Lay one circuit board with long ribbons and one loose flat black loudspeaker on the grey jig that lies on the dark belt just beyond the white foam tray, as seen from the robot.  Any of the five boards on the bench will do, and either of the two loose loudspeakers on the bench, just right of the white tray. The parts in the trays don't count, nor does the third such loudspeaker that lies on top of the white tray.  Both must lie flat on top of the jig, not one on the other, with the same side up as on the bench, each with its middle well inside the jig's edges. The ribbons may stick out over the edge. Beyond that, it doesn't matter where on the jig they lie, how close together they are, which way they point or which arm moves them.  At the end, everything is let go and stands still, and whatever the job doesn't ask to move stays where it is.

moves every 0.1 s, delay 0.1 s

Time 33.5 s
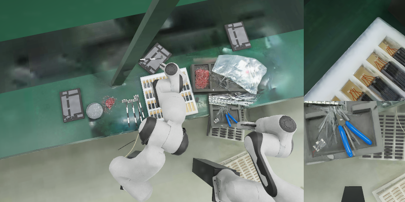C579 R637764263501600499599499487078e622679149 L539815361516596524582500442037e514705254

L468500540501480499500
L468501540501481499500
L477501530500485499500
L477502530500486499500
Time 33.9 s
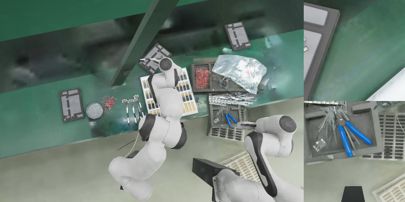C579 R637764263501600499599499487078e622679149 L530815373512595529591501458037e513710259

L476502532500485499500
L472503536500484499500
L477502529499487499500
L475512525500487499500
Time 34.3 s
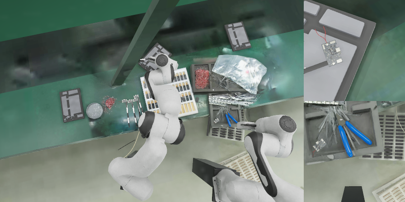C579 R637764263501600499599499487078e622679149 L522816382509594532595501470037e512715263

L474520521500486499500
L477520516500488499500
L478523512500489500500
L481522509501491500500
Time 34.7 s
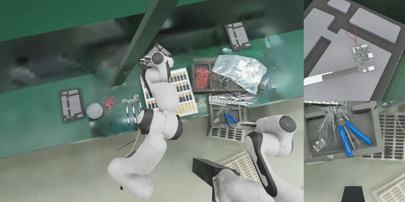C579 R637764263501600499599499487078e622679149 L515822386507594533598499480037e511721267

L487516507501493500500
L490514505501495500500
L492511505501496500500
L494507505501497499500
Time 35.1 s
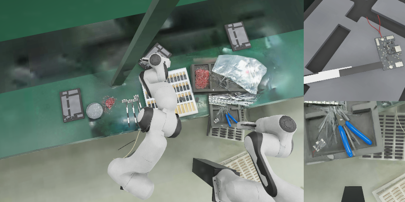C579 R637764263501600499599499487078e622679149 L511829387505594533599500484037e511726270

L494506505501497499500
L494506504
L495504504
L496503504
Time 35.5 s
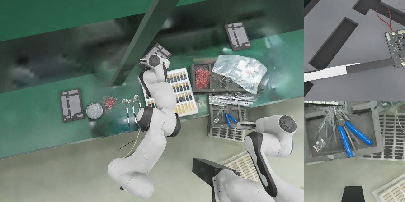C579 R637764263501600499599499487078e622679149 L509832387505594533599500486037e510728271

L497503504
L497502504
L497502504
L497501504
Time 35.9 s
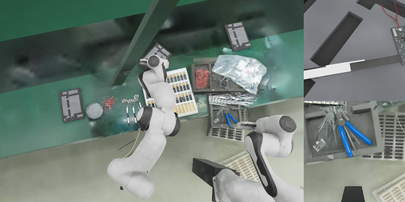C579 R637764263501600499599499487078e622679149 L508833387504594533599500486037e510729271

L497501504
L497500504
L497500504
L498499504
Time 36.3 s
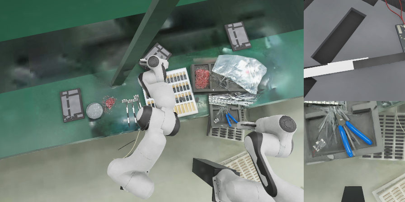C579 R637764263501600499599499487078e622679149 L508835387504594533599500487037e510729272

L498498504
L499497504
L499497504
L499497503
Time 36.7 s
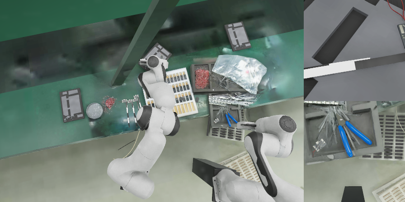C579 R637764263501600499599499487078e622679149 L508835388504594534599500487037e509730272

L499498502
hold
hold
hold
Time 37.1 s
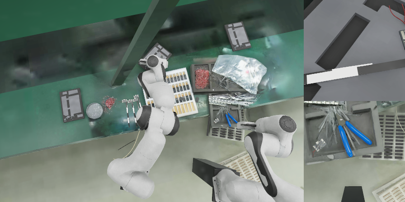C579 R637764263501600499599499487078e622679149 L507834389505594534599500487037e509730272

L501500499500500500514
L500500500500500500514
L500500500500500500511
hold
hold
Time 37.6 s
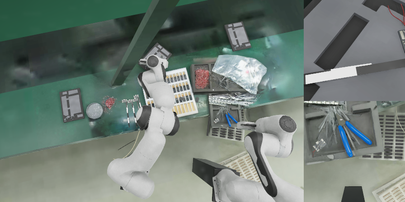C579 R637764263501600499599499487078e622679149 L507834389505594534599500487051e509729272

hold
L499489497
L499478494
L497464476
L494453458
L492450440
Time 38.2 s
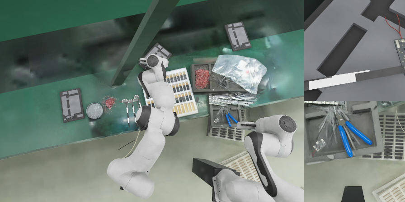C579 R637764263501600499599499487078e622679149 L507830389505593536599499487051e509726271

L492451428
L494465438497500501500
L495474445497500500500
L494481452
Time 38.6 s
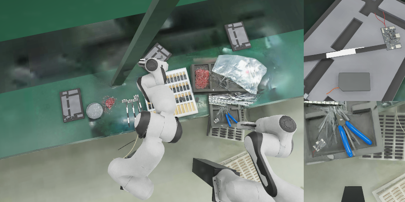C579 R637764263501600499599499487078e622679149 L506818377505593536599500486051e509711263

L494488464
L495492473
L497495480
L498496485
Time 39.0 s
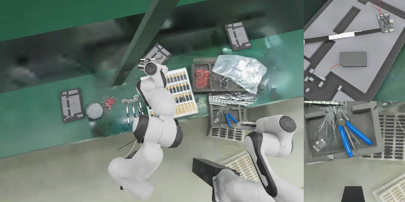C579 R637764263501600499599499487078e622679149 L505815370506593535599499486051e508705258

L499497488
L499498491
L499498495
hold
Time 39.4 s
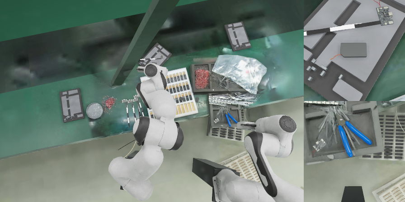C579 R637764263501600499599499487078e622679149 L505814366505594534599500486051e508703256

hold
L500500502
L501501502
L501501502
L501501502
L501501502
L501501502
L501501502
L501501502
L501501502
L501501502
L501501502
L501501502
L501501502
L501502502
L500502502
L500502501
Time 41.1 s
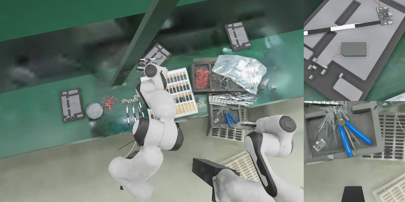C579 R637764263501600499599499487078e622679149 L505813366505594534599500486051e508702255

L499502501
L499502501
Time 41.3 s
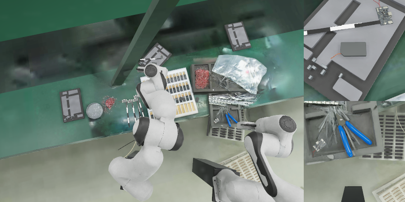C579 R637764263501600499599499487078e622679149 L505814366505594534599500486051e508702255

done
